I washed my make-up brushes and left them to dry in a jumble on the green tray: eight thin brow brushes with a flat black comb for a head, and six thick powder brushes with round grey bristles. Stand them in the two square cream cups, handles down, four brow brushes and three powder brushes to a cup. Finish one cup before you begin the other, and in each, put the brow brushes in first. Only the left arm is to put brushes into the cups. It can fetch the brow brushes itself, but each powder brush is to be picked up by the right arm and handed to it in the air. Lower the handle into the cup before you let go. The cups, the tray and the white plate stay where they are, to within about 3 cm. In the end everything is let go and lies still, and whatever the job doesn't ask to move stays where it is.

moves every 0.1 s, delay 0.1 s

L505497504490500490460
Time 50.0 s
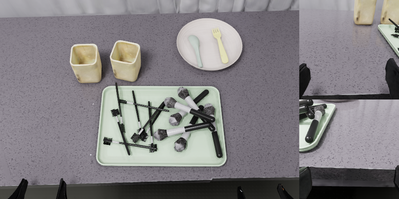C561 R570703287491532594600503508099 L431695297506520598600507493092

L511493507480500481460
L516484514474499473475
L520476519473497469494
L524475526473495468460
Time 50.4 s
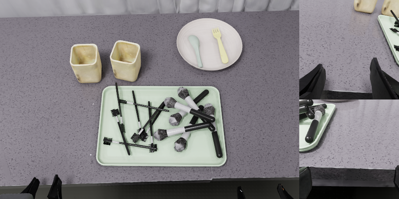C561 R570703287491532594600503508099 L434693301512544589598479498053

L528476531472494468460
L532478537471491469471
L534479540471489470490
L536482545470488472500
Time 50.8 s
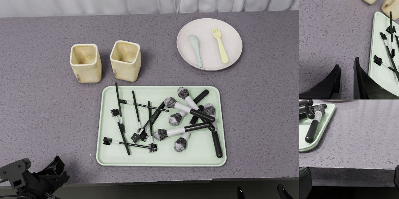C561 R570703287491532594600503508099 L441688312521563575586452516017

L539484547470487473500
L544487550470486472500
L548489551470485472500
L552491551470484473500
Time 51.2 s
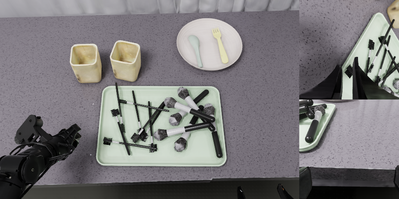C561 R570703287491532594600503508099 L452687330529578555566442548017

L555492550470484474500
L558494548469483475500
L560493546469482475500
L553491534473485478500
